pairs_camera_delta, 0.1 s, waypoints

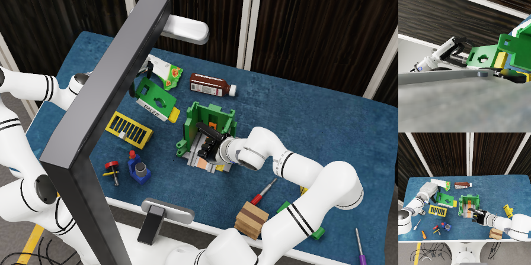R 3 -13 1410, -60 -72 34, 18 29 94, 36, tips -14 74 140, -26 127 140, -27 81 80, -45 84 77, -63 89 72. L -169 -138 1500, 17 64 75, 49 -72 50, 71, tips 12 60 144, 24 145 142, 30 85 81, 49 88 78, 67 93 74. Camera 1502, 0 -50 -87

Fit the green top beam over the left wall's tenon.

R: position x=-82 y=+4 z=+35 rotation rx=-7.1 ry=-14.5 rz=+20.2 grip=-2 thumb thumb_x=+0 thumb_y=+0 thumb_z=+0 index index_x=+0 index_y=+1 index_z=+0 | L: position x=-1 y=-2 z=+0 rotation rx=+0.4 ry=-0.3 rz=-0.3 grip=-23 thumb thumb_x=+0 thumb_y=+0 thumb_z=+0 index index_x=+0 index_y=-1 index_z=+0 ring ring_x=+0 ring_y=+0 ring_z=+0
